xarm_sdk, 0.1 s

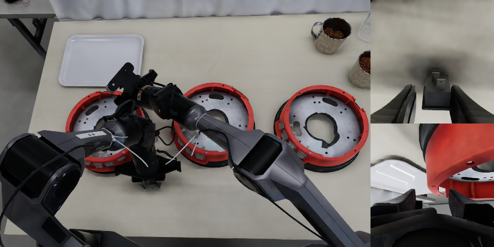R 405 249 87, 41 66 -63, -85 53 0, 50. L 171 154 24, -31 -2 -95, 11 -99 -2, 32. Camera 0 1 853, 38 8 -92, 6 -100 -7
right.set_servo_cartesian([405.4, 249.4, 86.7, 179.9, 51.2, -122.1])
right.set_gripper_position(423)
left.set_servo_cartesian([170.6, 154.4, 23.7, -178.7, 18.3, 7.0])
left.set_gripper_position(275)

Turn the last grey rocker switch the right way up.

right.set_servo_cartesian([420.5, 216.5, 104.2, 178.7, 49.1, -125.9])
right.set_gripper_position(429)
left.set_servo_cartesian([176.7, 152.0, 34.4, -179.1, 17.4, 7.0])
left.set_gripper_position(279)
